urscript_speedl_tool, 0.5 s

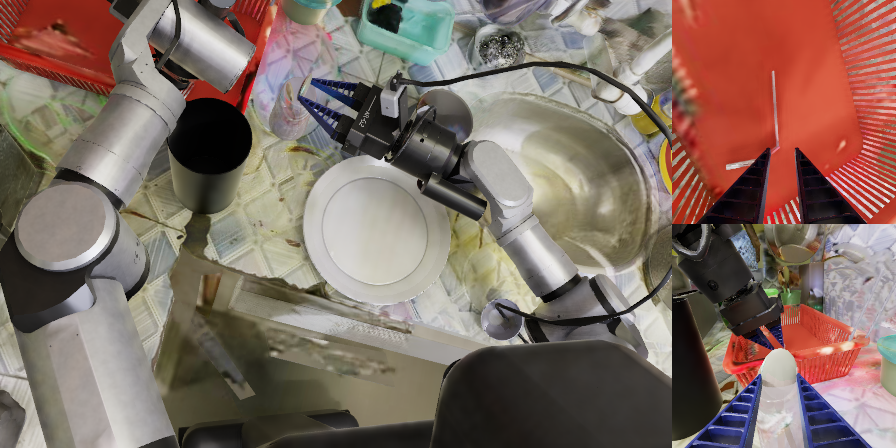R 147 718 410, -91 2 42, 42 8 90, 35. L -38 783 479, -10 87 47, 50 -37 78, 26. Camera 842, 25 93 26, 97 -26 0

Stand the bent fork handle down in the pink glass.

speedl(in_tool([0.001, -0.001, 0.000, -0.02, 0.00, 0.01]), a=5) # right
rq_move(143) # right
speedl(in_tool([0.000, 0.000, 0.000, 0.00, 0.00, 0.00]), a=5) # left
rq_move(191) # left
